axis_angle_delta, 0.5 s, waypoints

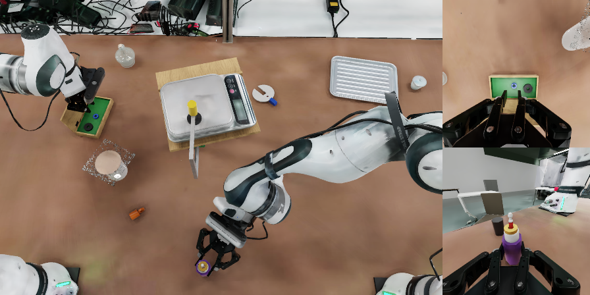R 66 60 48, -75 53 -40, 58 81 -1, 41. L 583 492 86, 0 1 -100, -98 18 0, 30. Camera 3 0 1023, 42 2 -91, 3 -100 -1

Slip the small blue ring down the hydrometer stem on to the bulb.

right rotation: -0.09 -0.80 0.59 0.1; gripper: 0.0
left position: -0.1 0.1 -6.0; gripper: 2.9
